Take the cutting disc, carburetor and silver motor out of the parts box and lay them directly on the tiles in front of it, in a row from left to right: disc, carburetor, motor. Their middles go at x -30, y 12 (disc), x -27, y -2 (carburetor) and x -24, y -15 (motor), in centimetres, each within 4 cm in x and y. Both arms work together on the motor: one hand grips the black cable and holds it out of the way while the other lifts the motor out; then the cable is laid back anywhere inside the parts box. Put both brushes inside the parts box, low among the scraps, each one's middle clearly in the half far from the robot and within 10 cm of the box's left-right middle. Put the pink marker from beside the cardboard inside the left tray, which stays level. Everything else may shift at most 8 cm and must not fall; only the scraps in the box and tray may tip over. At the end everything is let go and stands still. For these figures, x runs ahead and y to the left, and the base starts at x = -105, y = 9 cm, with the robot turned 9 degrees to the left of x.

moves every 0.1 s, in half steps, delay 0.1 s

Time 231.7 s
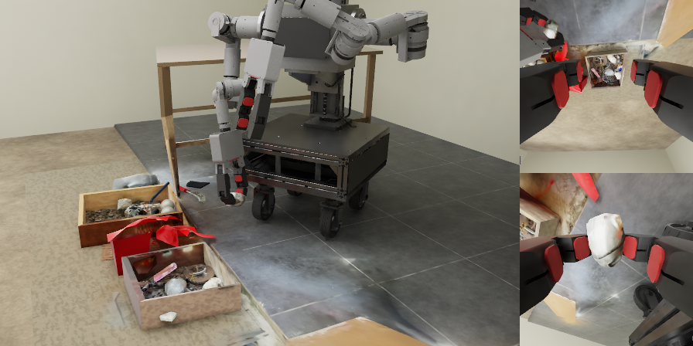C520 R475693695514597482545510589033e457606782 L492601629479597490536498407106e576526643 E500560

R435516514494520494490e544508544
R426528536497520495490e545504543
R419538560498520497490e548502548
R418548586502522499490e551498549
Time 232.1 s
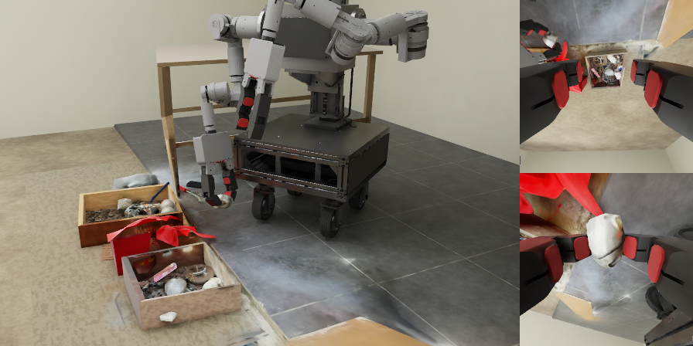C520 R460697700516595475557512581033e466608791 L492601629479597490536498407106e576526643 E500560

R419554608507522500490e552496546
R427558630511520503490e551492540
R437558644514518504490e551490540
R452554654515516503490e546488536
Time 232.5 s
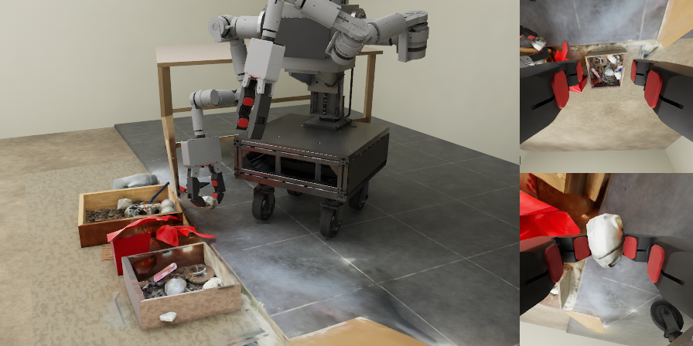C520 R443709724511597478569509572033e476607801 L492601629479597490536498407106e576526643 E500560

R463546653515514503490e542486533
R475536641515512503490e536486528
R485526619513508502490e530488520
R492518587510506501490e521490513
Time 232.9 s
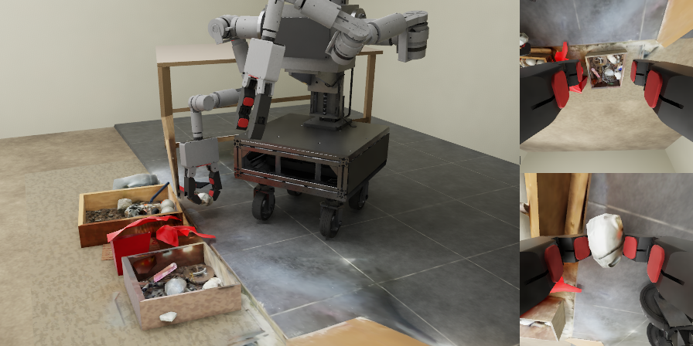C520 R436719756507599489576502565033e485605808 L492601629479597490536498407106e576526643 E500560

R498510549504504500490e511494507
R501502518e504498502
hold
hold
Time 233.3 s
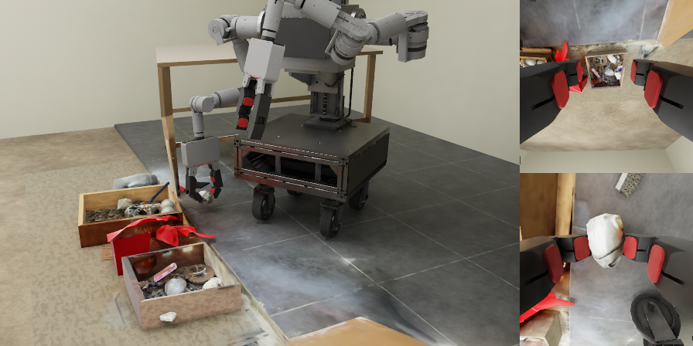C520 R435721767507599492577500563033e488604810 L492601629479597490536498407106e576526643 E500560

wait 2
R501512497
R500524500
R500526500e477500525
R500526500503500501490e472500532
